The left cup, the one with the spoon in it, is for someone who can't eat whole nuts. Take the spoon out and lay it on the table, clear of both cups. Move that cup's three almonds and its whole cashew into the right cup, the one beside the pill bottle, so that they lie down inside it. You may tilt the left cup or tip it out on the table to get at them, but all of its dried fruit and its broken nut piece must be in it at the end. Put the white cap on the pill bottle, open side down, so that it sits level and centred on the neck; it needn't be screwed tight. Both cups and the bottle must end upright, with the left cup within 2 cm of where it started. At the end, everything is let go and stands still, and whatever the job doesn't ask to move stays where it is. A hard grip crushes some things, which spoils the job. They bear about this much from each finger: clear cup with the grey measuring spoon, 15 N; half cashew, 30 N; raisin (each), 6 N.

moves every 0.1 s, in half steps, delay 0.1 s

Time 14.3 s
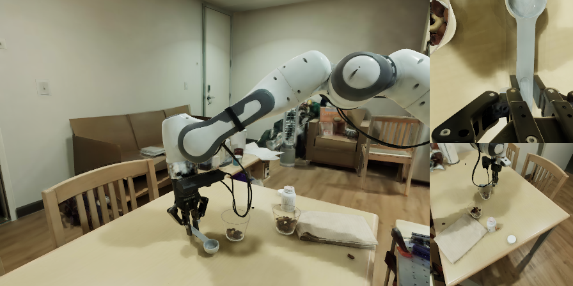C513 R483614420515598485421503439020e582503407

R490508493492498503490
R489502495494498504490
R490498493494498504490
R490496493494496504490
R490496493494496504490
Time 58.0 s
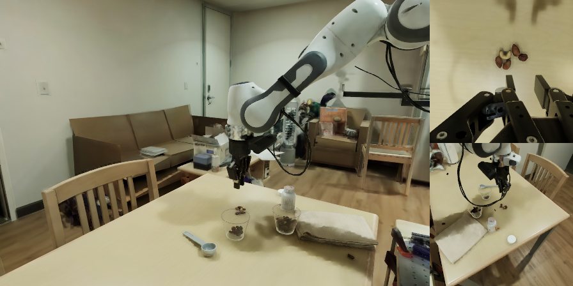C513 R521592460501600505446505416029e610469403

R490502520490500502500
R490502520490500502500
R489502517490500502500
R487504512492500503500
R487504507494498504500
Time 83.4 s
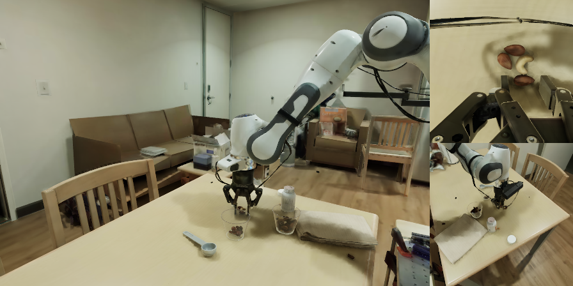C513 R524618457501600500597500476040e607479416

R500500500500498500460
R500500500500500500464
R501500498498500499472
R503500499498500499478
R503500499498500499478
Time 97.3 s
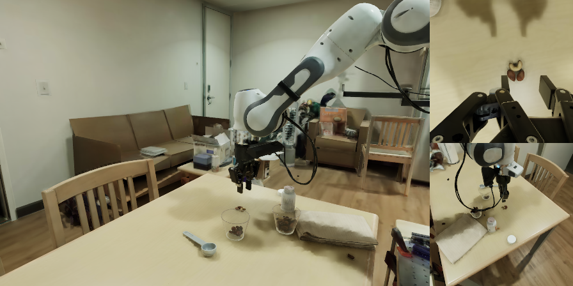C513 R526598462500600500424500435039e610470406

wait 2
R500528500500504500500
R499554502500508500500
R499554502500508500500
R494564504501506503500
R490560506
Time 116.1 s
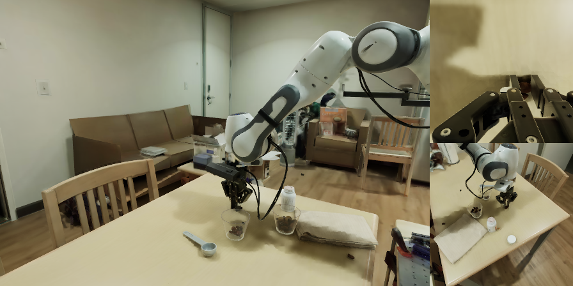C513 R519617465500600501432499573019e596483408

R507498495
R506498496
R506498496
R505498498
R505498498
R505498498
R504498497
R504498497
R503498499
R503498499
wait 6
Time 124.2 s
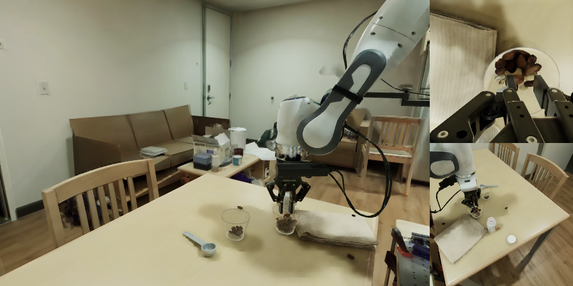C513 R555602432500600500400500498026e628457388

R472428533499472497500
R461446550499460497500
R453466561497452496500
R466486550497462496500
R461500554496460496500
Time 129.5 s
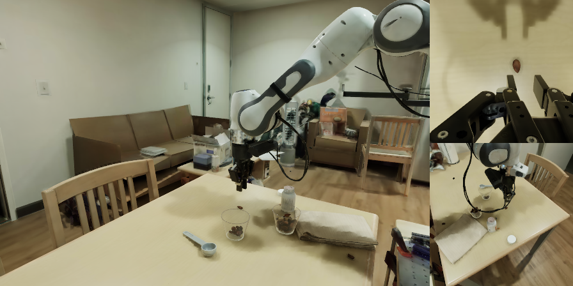C513 R524599467501600500438500422026e606473407

R496576503501490503500
R496556504503494504500
R493546505502498505500
R491534509504498506500
R491530509504500506500
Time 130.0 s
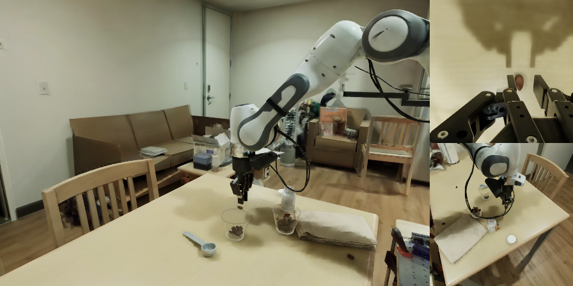C513 R525611466503600498442500418026e603478409

R491526509504500506500
R492526507
R492524507
R492524507
R492526507
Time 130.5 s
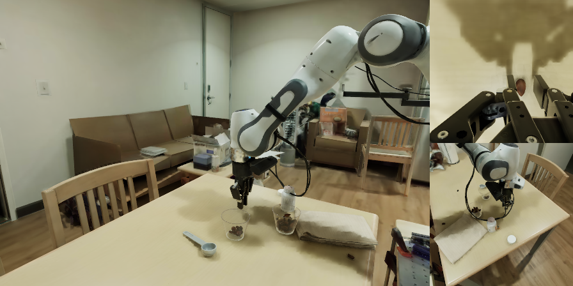C513 R525615466502600499442500418026e601480411

R492520507
R491514509
R491508509
R491506509
R492504507
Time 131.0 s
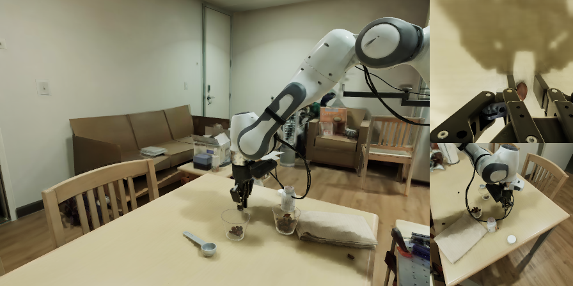C513 R525617466502600499442500418026e600481411

R492504507
R492506507
R492506507
R492506507
R492506507
R492504507
R495504506
R498504504
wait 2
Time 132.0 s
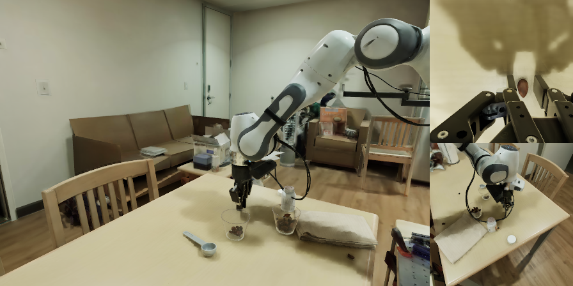C513 R524618466501600500442500418026e600481411

hold
R500502500500500500474
R500502500500500500474
R500502500500500500478
R502502501500500500486
R502502501500500500490
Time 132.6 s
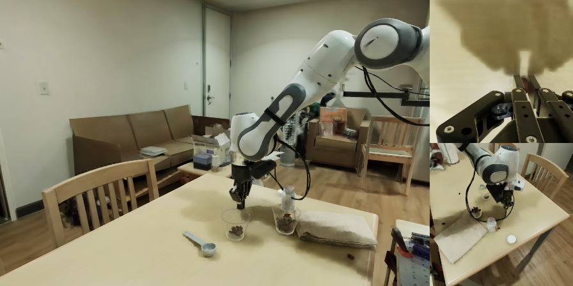C513 R524617467500600500442500418011e600481411

R502502501500500500490
R503502499500500500490
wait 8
R503472499
R503442499
R504396497
R508354493
R537346463
R567354433
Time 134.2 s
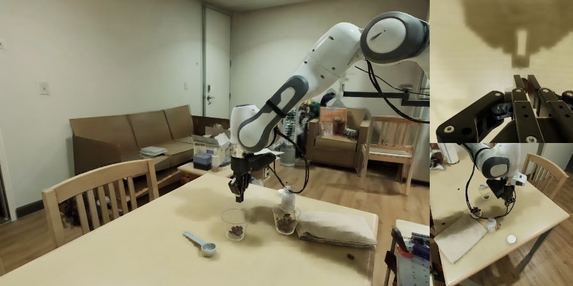C513 R522608468499600501442500418011e604477409

R587398412
R600438400
R603466398
R581480420
R572482424
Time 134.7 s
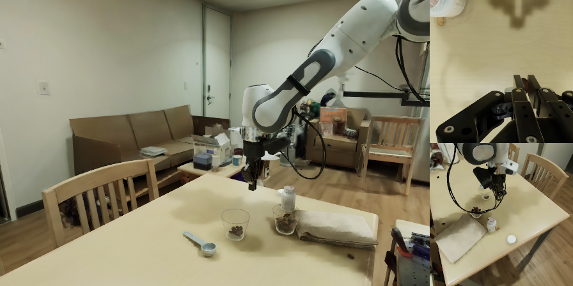C513 R534594457500600500444500417011e616465400

R570480423
R574478416
R560476430501506503490
R561476428501506503490
R565476425501506503490
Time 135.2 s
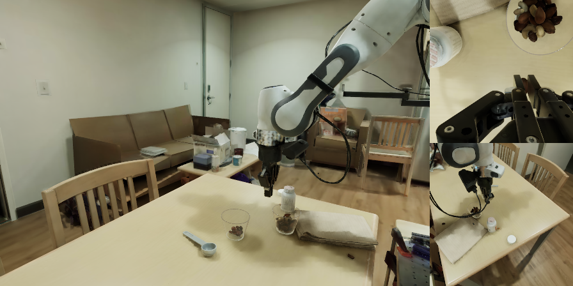C513 R545595446501600499445500417011e623459393

R567480422501506503490
R553480435501506503490
R541494447503506504490
R531506457502508505490
R524516465501508503490
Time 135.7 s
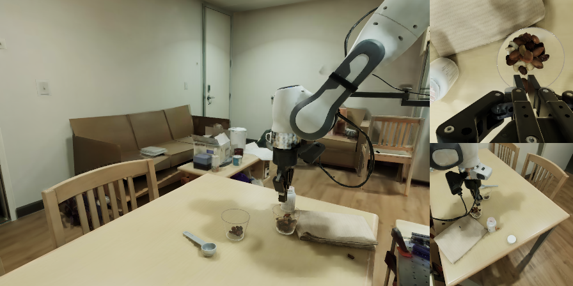C513 R554595436501600500445501417011e631456387

R519514471501506503490
R511512479499506502490
R504510484501506503490
R497512487499506502490
R496514489499506502490
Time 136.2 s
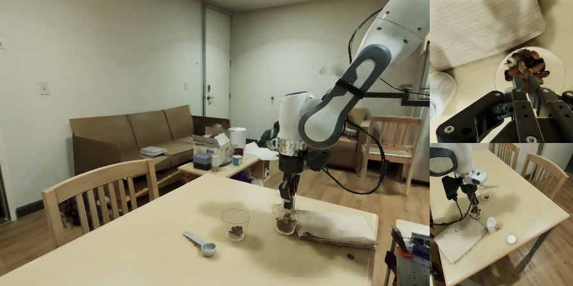C513 R558599434501600500445501417011e631456387

R494516490499506502490
R494516490499506502490
R494514490499506502490
R496506491499506502490
R496500491499506502490
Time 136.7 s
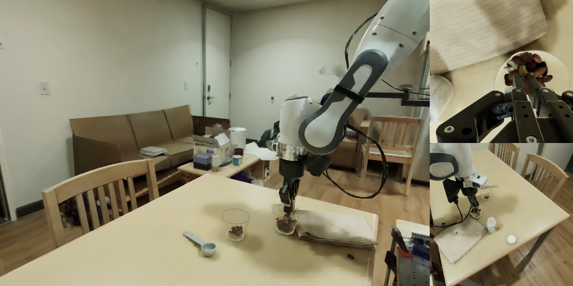C513 R558602433501600500445500417011e629457388

R496496491499506502514
R496494491499506502507
R496494491499506502507
R495494493
R498494495
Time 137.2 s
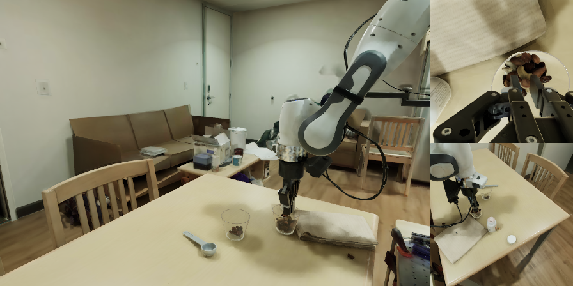C513 R557603432500600500443500418017e628457388

R501494498
R502494501
R504494502
R502494501
R502494501
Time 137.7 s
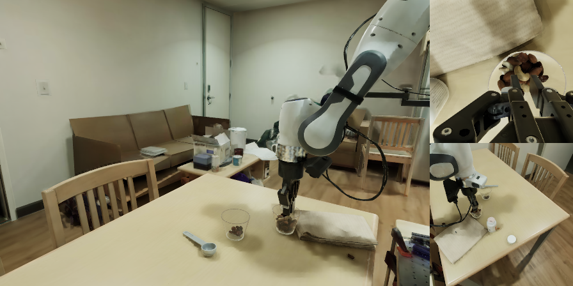C513 R557603432500600499443500418017e628457388

R502494501
R502494501
R502494501
R502494501
R502494501
R502494501
R503496499
hold
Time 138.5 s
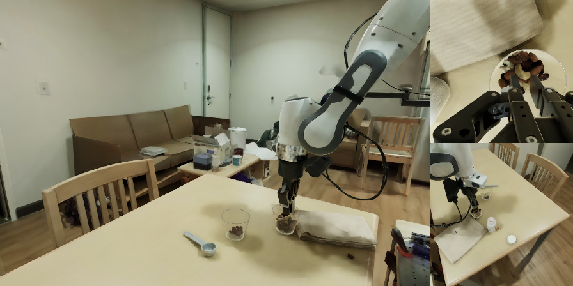C513 R557602432500600500442500418017e628457388

R504500497
R504500497
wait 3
R502472501
R501444503
R503434530
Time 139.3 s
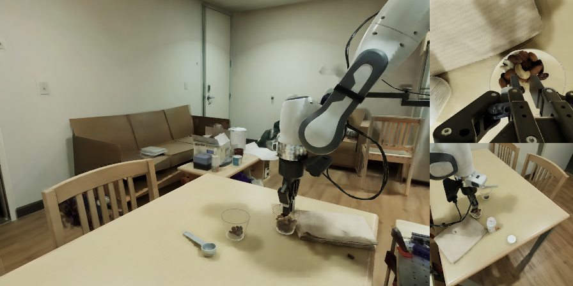C513 R557601433499600500442500418017e630456387

R502434557
R501444577
R501464595
R499480603498496495500
R499490609498496495500
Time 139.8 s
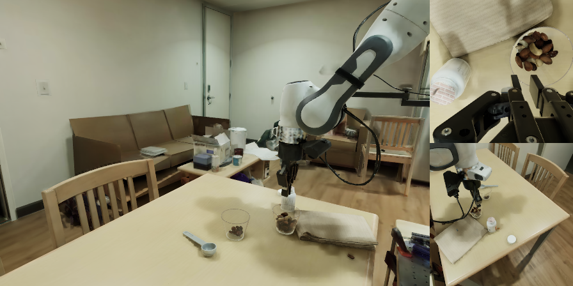C513 R557590442497600501441500419017e635455386

R497500586496494494500
R496506588496494494500
R493508593496494494500
R494506605496494494500
R494506587496496494500
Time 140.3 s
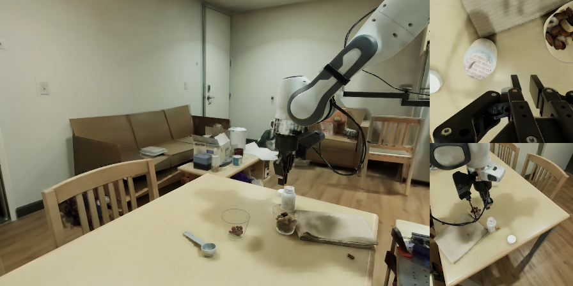C513 R558587457497600502441500419017e632456390

R494508591494496495500
R493508593494496495500
R494506605494494495500
R494508587496494496500
R503514591496498496540
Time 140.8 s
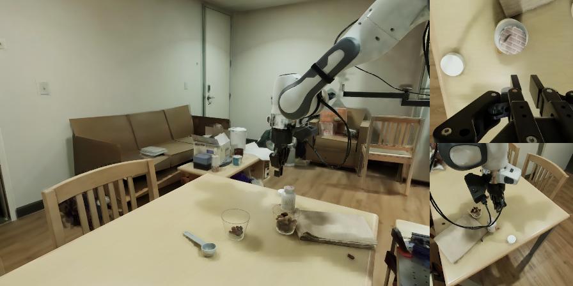C513 R558585471498600502441500419017e628459396

R509520592496500496540
R513522590496502496540
R516524575496516496537
R515526559494530495528
R512526547494542495520
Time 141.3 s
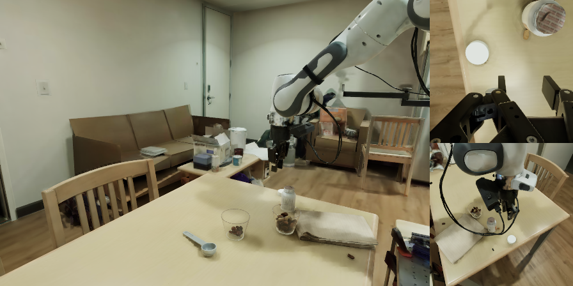C513 R560586485498600502436501423050e625461401

R513526540495548497511
R515526537495552497500
R519528537496552496500
R520530535496554496500
R520532535497554496500
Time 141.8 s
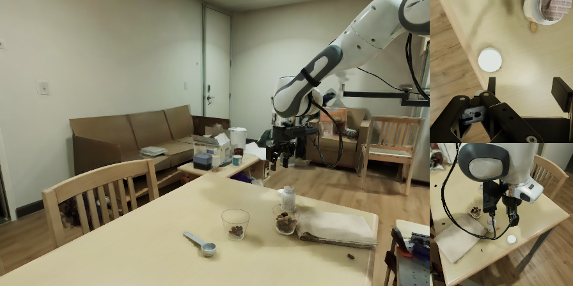C513 R564588490498600501416499446066e623463404

R521534533497552496500
R520532532497550496500
R512530529499538497500
R508528529499532497500
R504526527499528497500
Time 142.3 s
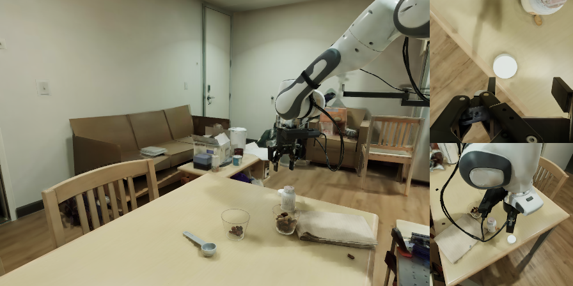C513 R568590492499600500403499474066e623464406

R506528528499528497500
R504526527501524498500
R507528526502524496500
R507528526502524496500
R503526521502518496500
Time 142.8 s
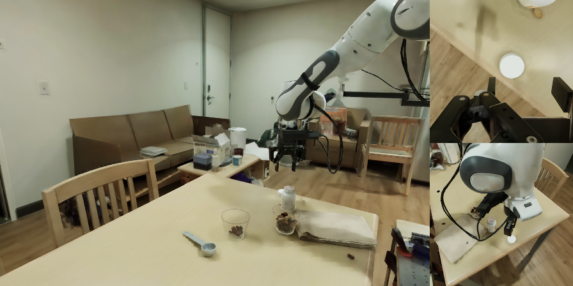C513 R570592494499600500400499491066e622464406

R499524520501510498500
R497520519
R496520516
R498518517
R498518517
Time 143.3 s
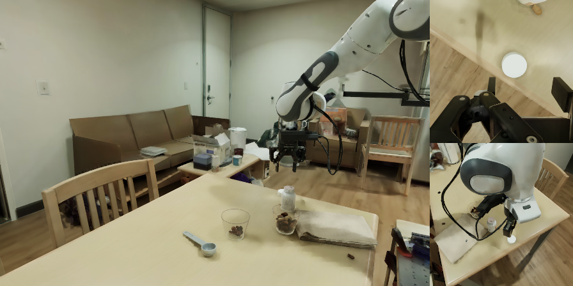C513 R571592495499600500400499496066e622465407

R498518517
R496518516
R496520516
R496518516
R497516514
R497514514
R497512514
R495512513
R495512513
R496512512
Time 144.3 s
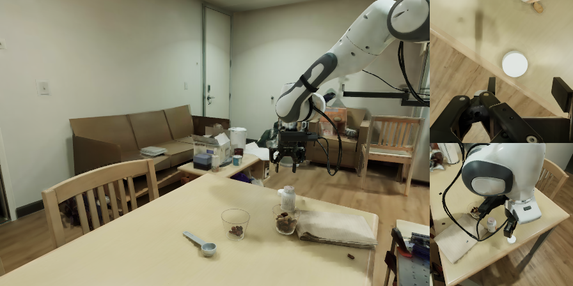C513 R571593495499600500400499497066e621465407

R497510510
R498508508
R499506506
R500504504
R500502504
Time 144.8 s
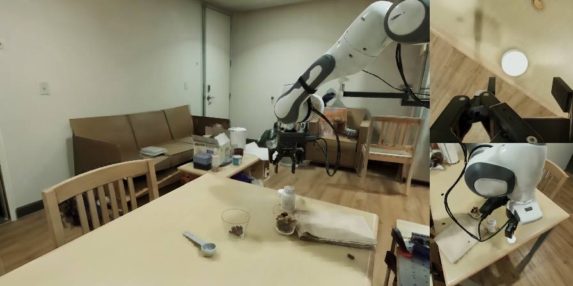C513 R571595496500600500400500497066e620466408

hold
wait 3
R502526501
R504550500
R504572500
R504582500
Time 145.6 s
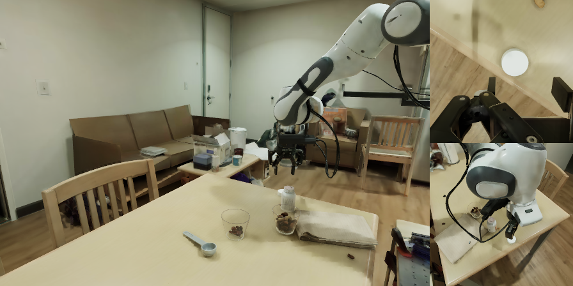C513 R570598497500600501400500498066e619468409

R504578497
R500554496
R500542496
R497530496
R496526498
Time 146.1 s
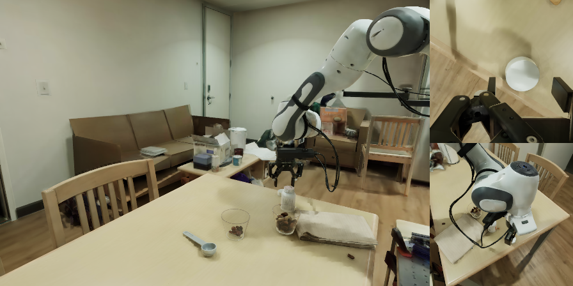C513 R571610497501600501400501499066e614473414

R498524499
R498518499
R498516499
R498516499
R496518498
